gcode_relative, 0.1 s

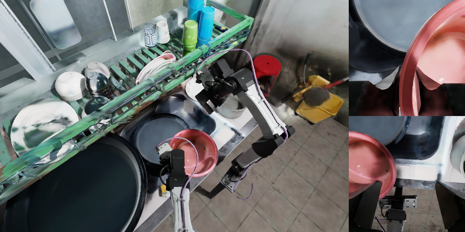R 279 -280 296, 46 -2 -89, 0 -100 2, 87. L 277 -12 93, 67 -33 -67, -25 -94 21, 19. Camera 72 188 966, 37 -39 -84, -73 -68 0

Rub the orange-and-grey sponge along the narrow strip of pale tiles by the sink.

T2 G91 G1 X-1.1 Y0.9 Z-1.8 A0.2 B0.1 C0.0 S0.0
